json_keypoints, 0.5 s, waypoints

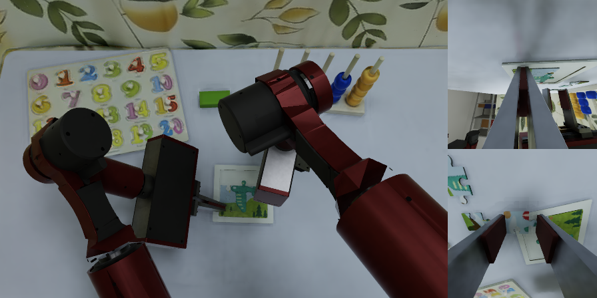R 518 0 31, 1 0 -100, -96 29 -1, 36. L 456 98 21, -8 -71 -70, 99 -13 1, 0. Camera 327 106 655, 35 -4 -94, -4 -100 3
{"right": {"points": [517.3, 0.6, 150.8, 545.2, -8.0, 31.1, 491.1, 8.1, 30.6]}, "left": {"points": [466.0, 183.3, 105.0, 465.7, 97.1, 20.9, 445.9, 99.8, 20.6]}}

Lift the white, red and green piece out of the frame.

{"right": {"points": [566.1, -113.3, 143.2, 593.4, -120.8, 23.9, 544.6, -107.8, 22.6]}, "left": {"points": [466.1, 183.3, 105.1, 465.8, 97.1, 21.0, 446.0, 99.8, 20.7]}}
